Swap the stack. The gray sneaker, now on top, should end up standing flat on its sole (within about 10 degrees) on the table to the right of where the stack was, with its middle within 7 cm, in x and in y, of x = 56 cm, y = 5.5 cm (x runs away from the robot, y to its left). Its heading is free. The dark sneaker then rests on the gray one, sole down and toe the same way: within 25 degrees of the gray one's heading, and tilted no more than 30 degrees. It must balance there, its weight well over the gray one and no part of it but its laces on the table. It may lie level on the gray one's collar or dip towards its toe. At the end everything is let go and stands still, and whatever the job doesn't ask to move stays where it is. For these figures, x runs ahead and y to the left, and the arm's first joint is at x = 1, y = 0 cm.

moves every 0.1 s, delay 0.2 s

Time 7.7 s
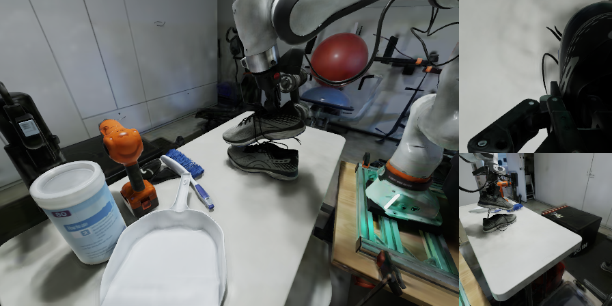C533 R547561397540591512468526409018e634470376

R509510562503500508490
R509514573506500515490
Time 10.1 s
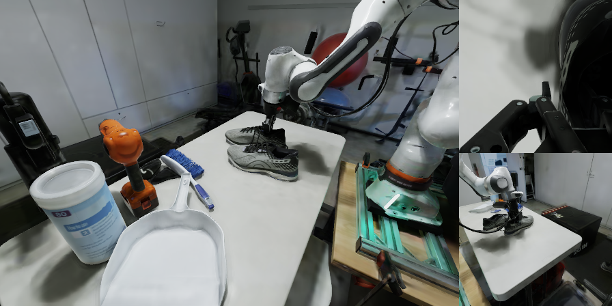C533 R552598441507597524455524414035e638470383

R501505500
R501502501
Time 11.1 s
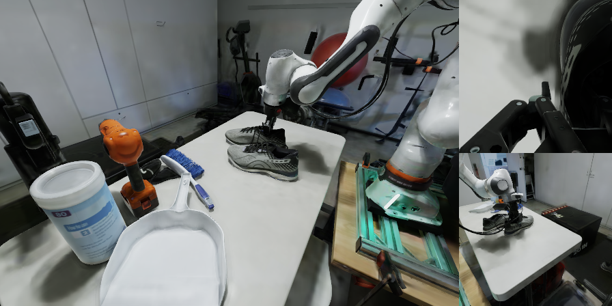C533 R552600441506597524455524414036e637470384

R498433476497502499500
R499421465493503499500
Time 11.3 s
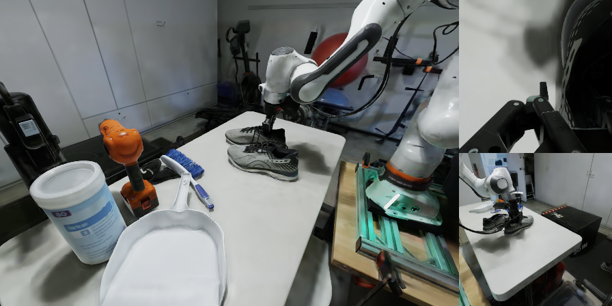C533 R552598441505597525455524414040e638470383

R502432444490504500500
R506449426488505501500
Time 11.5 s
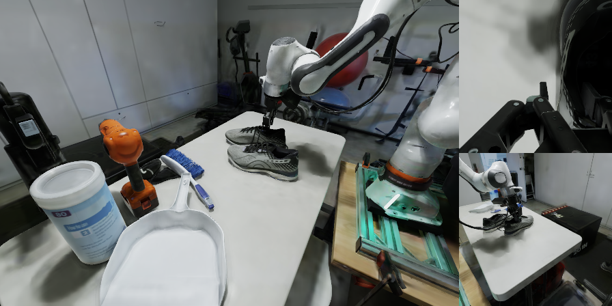C533 R551591441505597525453525415040e641469381

R511478413487505501500
R515501406486506501500
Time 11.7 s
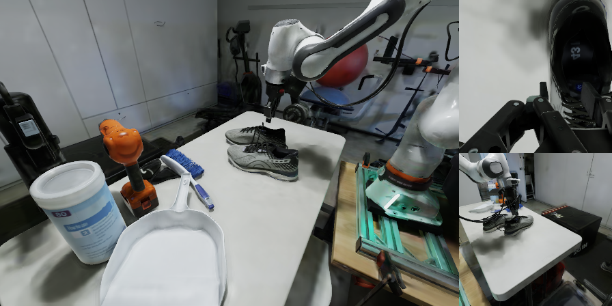C533 R550578434505598521450521416040e648467375

R517513412487507501500
R518517419488507501500
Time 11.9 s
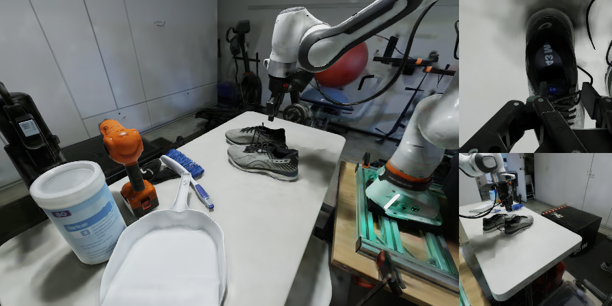C533 R550574422503599516447515416040e652467371

R516512435492506501500
R512508448494504501500
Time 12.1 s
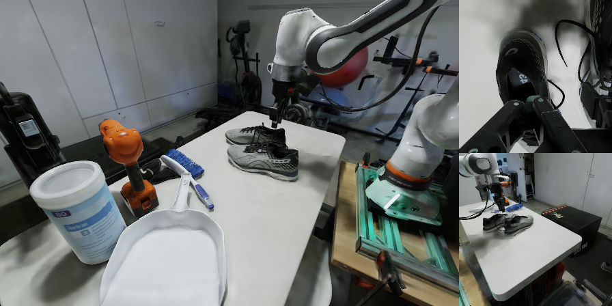C533 R551576413503599511445511417040e655467369

R508502466496502501500
R504499478497501502500
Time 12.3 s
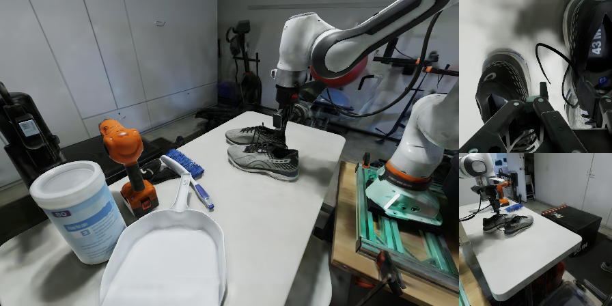C533 R554579402504600506442507419040e657467367

R502498485497501502500
R501497487498501502500
